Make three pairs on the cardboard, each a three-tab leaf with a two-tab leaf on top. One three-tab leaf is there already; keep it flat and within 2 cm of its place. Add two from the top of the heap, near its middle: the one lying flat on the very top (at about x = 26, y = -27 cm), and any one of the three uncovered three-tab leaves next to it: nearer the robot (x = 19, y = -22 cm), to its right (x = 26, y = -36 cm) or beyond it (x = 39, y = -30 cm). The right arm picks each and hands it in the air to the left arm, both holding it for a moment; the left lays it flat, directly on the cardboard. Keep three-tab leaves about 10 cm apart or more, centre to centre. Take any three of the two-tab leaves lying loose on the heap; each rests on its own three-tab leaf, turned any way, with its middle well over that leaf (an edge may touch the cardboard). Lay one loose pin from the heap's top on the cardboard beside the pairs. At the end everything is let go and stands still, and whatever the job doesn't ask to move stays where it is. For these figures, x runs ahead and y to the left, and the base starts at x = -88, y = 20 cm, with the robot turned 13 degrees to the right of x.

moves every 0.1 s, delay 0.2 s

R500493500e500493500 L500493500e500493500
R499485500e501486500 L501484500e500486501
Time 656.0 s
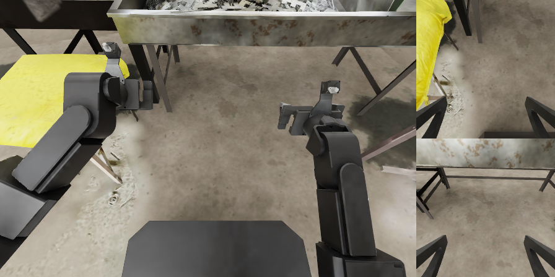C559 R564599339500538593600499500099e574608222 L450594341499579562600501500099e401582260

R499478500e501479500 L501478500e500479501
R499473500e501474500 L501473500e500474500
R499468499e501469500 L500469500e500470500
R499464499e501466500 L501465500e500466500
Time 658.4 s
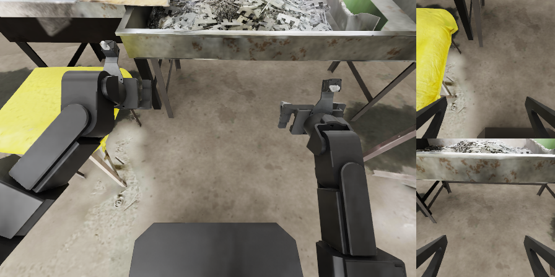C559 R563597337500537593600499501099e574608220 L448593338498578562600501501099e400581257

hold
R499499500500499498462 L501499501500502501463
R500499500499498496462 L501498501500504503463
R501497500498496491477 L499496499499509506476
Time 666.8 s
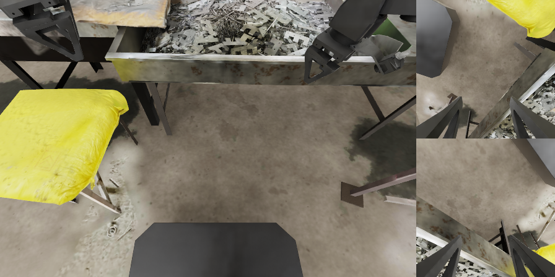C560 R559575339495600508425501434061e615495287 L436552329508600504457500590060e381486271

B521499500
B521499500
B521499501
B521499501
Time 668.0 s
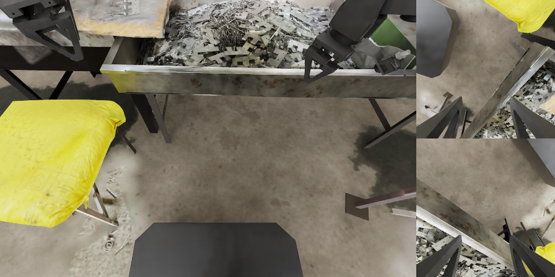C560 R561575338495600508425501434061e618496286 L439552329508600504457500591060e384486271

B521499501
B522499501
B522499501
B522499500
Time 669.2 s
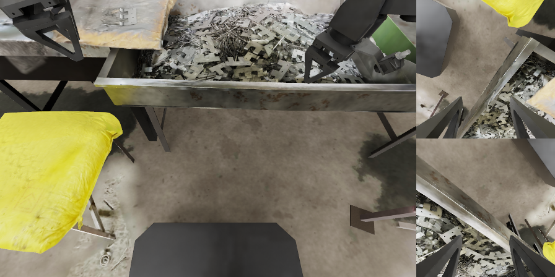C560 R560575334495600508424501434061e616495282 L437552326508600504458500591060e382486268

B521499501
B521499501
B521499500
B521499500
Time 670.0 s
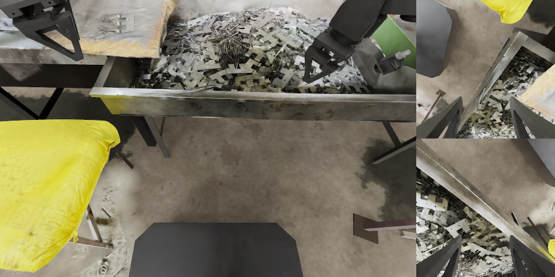C560 R564575337495600508425501434061e620495286 L441552328508600504457500590060e386486270

B521499500
B521499500
B522499500
B522499501
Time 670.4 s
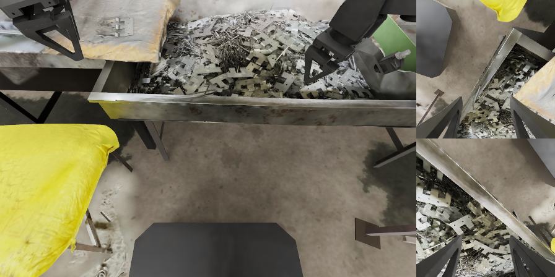C560 R561575340495600508425501434061e618496288 L439552331508600504457500590060e384486272

B521499501
B521499500
B521499501
B521499501
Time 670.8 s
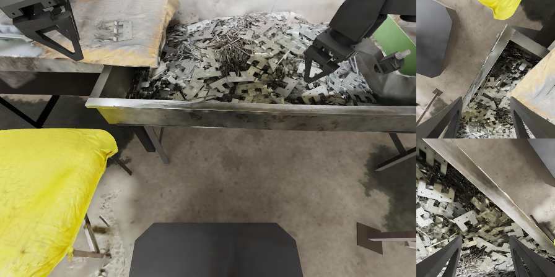C559 R560576342495600508424501434061e617497289 L438553334508600504458500591060e383487276

B521499500
B521499500
B521499501
B521499501
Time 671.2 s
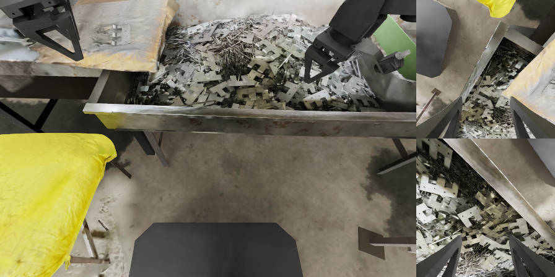C560 R563576339495600508425501434061e620497287 L441553331508600504458500591060e386487273

B521499501
B521499500
B521499500
B521499500
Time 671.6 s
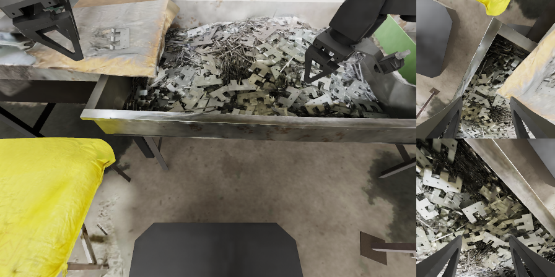C560 R564575337495600508424501434061e620496285 L442552329508600504458500591060e387486271

B521499501
B522499501
B522499501
B522499500
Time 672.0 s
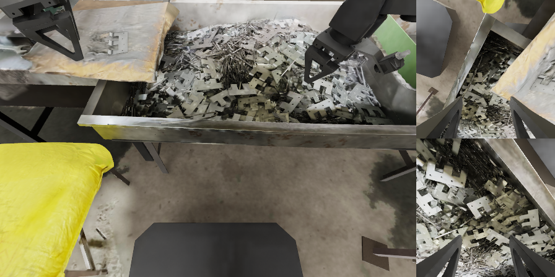C560 R560575337495600508424501434061e616496285 L437552329508600504458500591060e382486271

B521499500
B521499501
B521499501
B521499501
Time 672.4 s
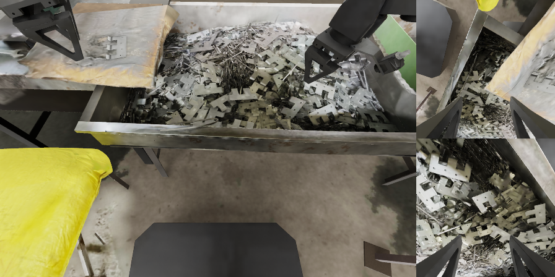C559 R563575340495600508425501434061e620496288 L440552330508600504457500590060e386486272

B521499500
B521499500
B521499501
B521499501
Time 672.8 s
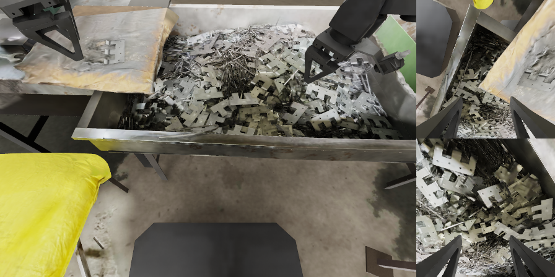C559 R563575339494600508425501433061e620496287 L441552329508600504457500590060e387486270

B521499500
B521499500
B521499501
B521499501
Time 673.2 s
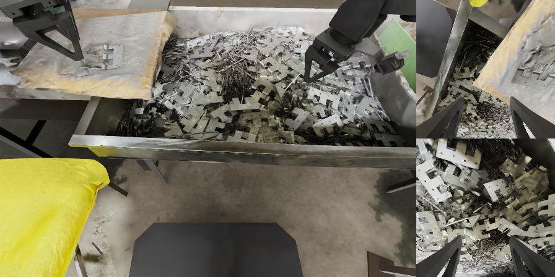C559 R563576337495600508425501434061e620497285 L441553328508600504458500591060e386487271

B521499500
B521499500
B521499501
B521499501
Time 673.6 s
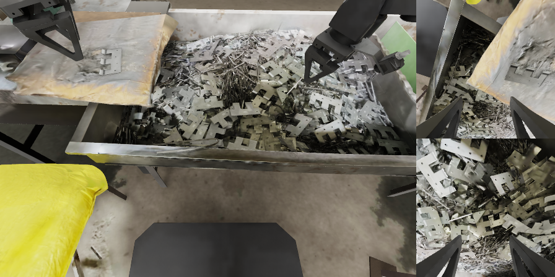C559 R562575338495600508425501434061e618496286 L439552330508600504458500591060e384486272

B521499500
B521499500
B521499501
B521499501
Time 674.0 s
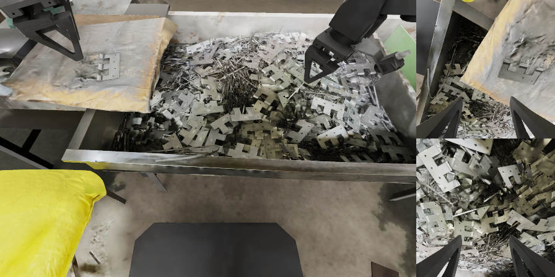C559 R562572339495600508424501435061e618493287 L439549331508600504458500591060e384483273

B521499501
B522499501
B522499500
B522499500
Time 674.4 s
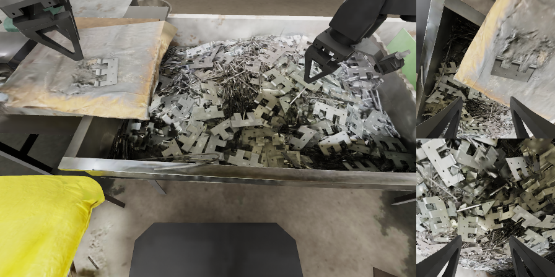C559 R562575339495600508425501434061e619495287 L440552330508600504457500590060e385486272

B521500501
B521500500
B521500500
B521500501
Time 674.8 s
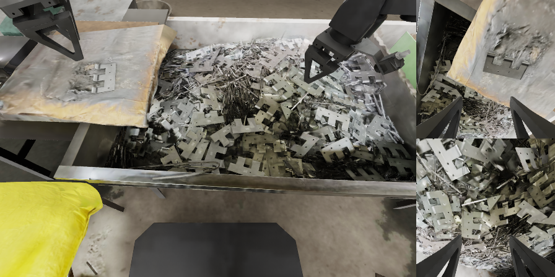C559 R563576337495600508425501434061e619497285 L440553328508600504458500591060e385487270

B521500501
B521500501
B521500501
B521500500
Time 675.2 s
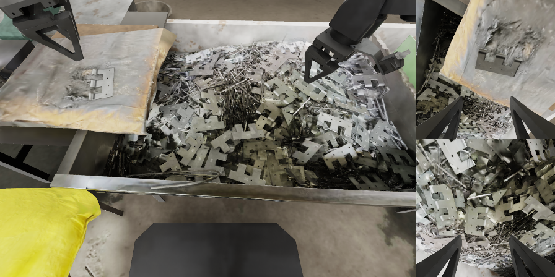C559 R564572342495600508425501434061e620492290 L441549333508600504458500591060e386483275

B516500500
B511500500
B507500500
hold
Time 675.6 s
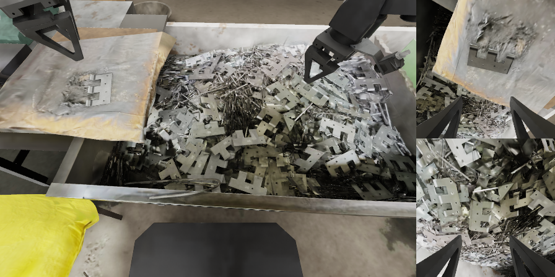C559 R567573340495600508425501434061e623494288 L444550331508600504458500591060e389484273

hold
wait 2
R499507501500503499500
R498514501500506497500
R496525499499507496500
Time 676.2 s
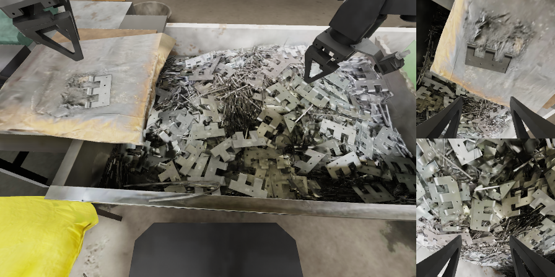C559 R567573340495599509424502435061e623494288 L444550331508600504458500591060e389484273

R491531499500505495500
R493537497499503495500e490525516
R495538497498501497500e493529513
R495532499
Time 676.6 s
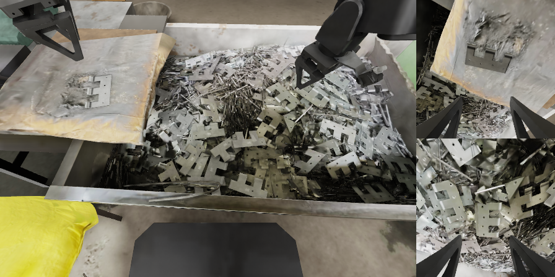C559 R567582342501599511417507445061e620499292 L444550331508600504458500591060e389484273

R497521506
R498512506
R498511503
R498506502
